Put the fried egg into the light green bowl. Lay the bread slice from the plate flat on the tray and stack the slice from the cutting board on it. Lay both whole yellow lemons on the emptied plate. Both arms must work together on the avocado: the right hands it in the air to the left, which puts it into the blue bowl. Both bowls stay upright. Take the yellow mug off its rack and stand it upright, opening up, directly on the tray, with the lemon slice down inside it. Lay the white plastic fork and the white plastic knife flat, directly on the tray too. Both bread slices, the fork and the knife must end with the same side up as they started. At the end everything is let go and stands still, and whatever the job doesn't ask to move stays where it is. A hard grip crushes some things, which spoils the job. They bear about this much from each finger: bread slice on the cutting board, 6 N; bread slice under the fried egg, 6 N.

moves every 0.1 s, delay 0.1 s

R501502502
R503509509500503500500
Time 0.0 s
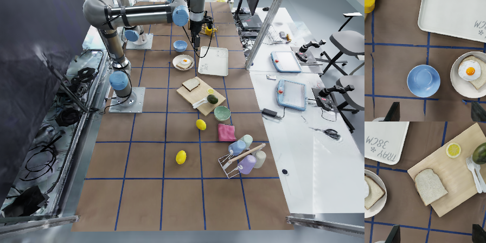C561 R513666482501600497517497402088 L503661589502600503508503400088

R506519519500506499500
R509532532499509499500
R510545545499513499500
R510557558499516498500
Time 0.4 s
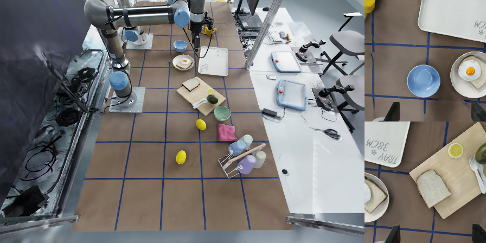C561 R515670486501600497513497401088 L503661589502600503508503400088

R508568570499519498500
R503578580499522497500
R496586587499524497500
R488592592499526496500
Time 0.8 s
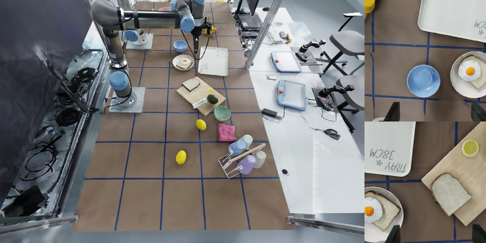C561 R517685501502600496498496400088 L503661589502600503508503400088

R488572572500520497500
R481574573500520497500
R474575573500520497500
R467581577500522496500
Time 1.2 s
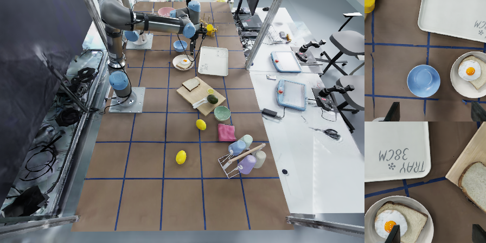C561 R514705521504600495479496402088 L503661589502600503508503400088

R460583577501523496500
R455581573501522496500
R454575565501521496500
R456565555501518497500
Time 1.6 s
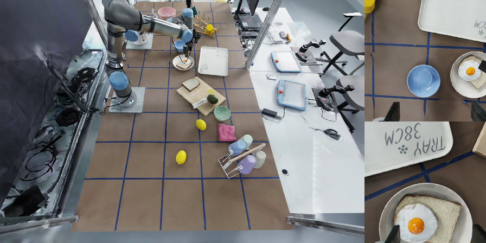C561 R505724539506600495462498408088 L503661589502600503508503400088

R462553544501515497500
R471539531501511498500
R481526520500507498500
R488515511500504499500
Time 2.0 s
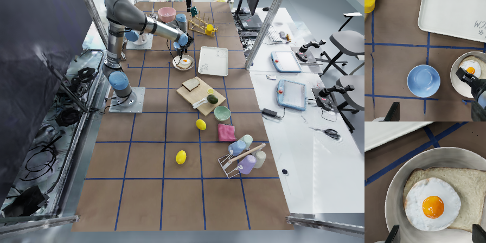C561 R496737550508600495450500413088 L503661589502600503508503400088

R494508506
R497504503
R498502501
R499502501
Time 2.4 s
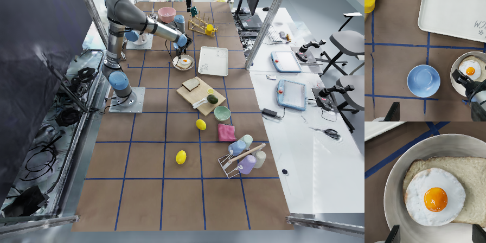C561 R494740552509599494448500415088 L503661589502600503508503400088

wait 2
R500506500
R500510499
R501513499
R501515498
R501515498
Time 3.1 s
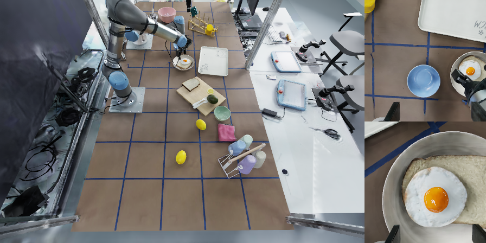C561 R493742552509599494448500415088 L503661589502600503508503400088

R501514498
R501513498
R501511498
R501510498
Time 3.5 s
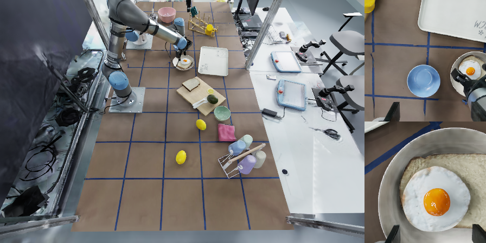C561 R494745552509599494448500415088 L503661589502600503508503400088

R501509498
R501509499
R501508499
R501508499
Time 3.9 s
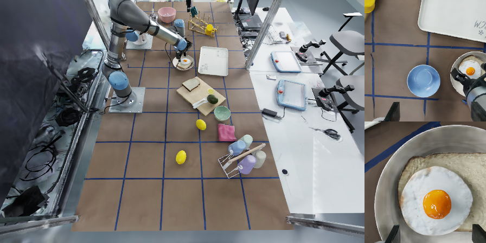C561 R494747552509599494448500415088 L503661589502600503508503400088

R501507499
R501507498
R501506498
R501505498
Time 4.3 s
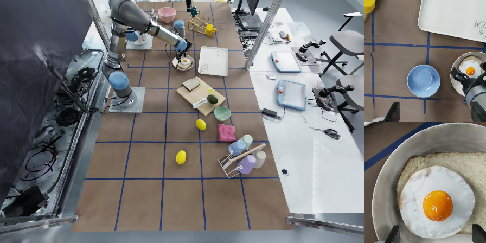C561 R494749551509599494448500415088 L503661589502600503508503400088

R501504499
R501504499
R501504499
R501504499
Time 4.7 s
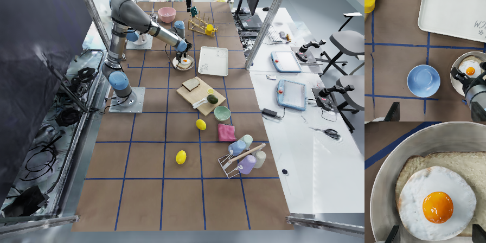C561 R494750551509599494448500415088 L503661589502600503508503400088

R501505499
R501505499
R501505499
R501505499
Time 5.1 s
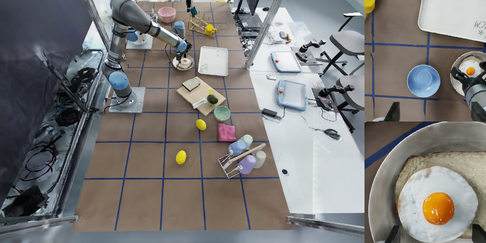C561 R494751551509599494448500415088 L503661589502600503508503400088

R501505499
R501504499
R501503499
R501502499
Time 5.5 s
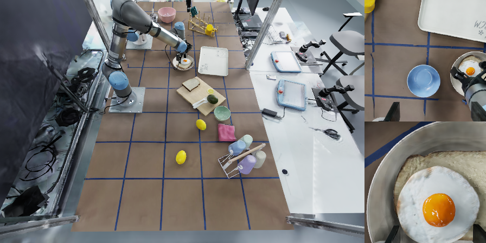C561 R494752551509599494448500415088 L503661589502600503508503400088

hold
hold
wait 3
R500499500500499500460
R500499500500499500460
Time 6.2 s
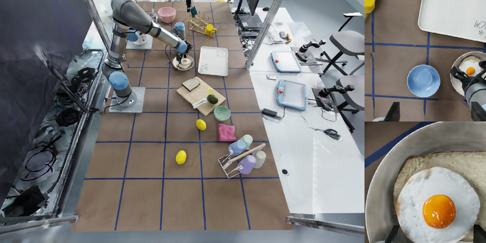C561 R494752551509599494448500415088 L503661589502600503508503400088

R500499500500499500460
hold
R498497500500500500460
R498497500500500500460
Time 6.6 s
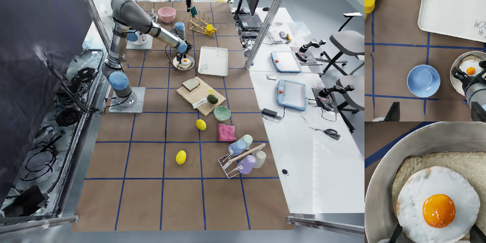C561 R494752551509599494448500414081 L503661589502600503508503400088

R498497500500500500460
R498498500
R499498500
R499498500
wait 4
R500493501
R500487501
R500482501
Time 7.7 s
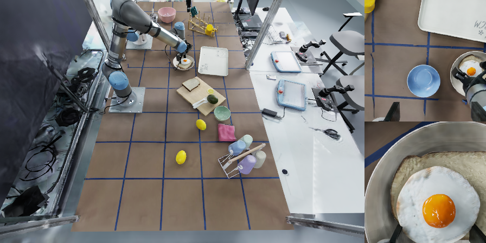C561 R494751550509599494448499414081 L503661589502600503508503400088

R501478502
R501475502
R501474502
R501476501
